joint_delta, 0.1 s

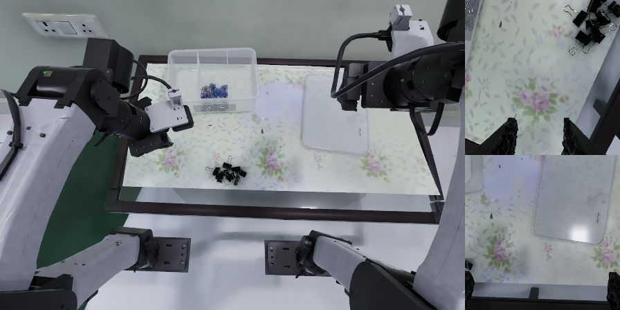R joints -14 77 98 -85 -7 -13, 271 -246 307, 45 2 -89, 0 -100 -2, 94. L joints -3 72 67 -71 16 65, 240 142 183, 21 -28 -94, -93 -34 -10, 35. Camera 6 -13 662, 38 1 -93, 3 -100 0

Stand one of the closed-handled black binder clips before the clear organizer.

L455503460534524602500
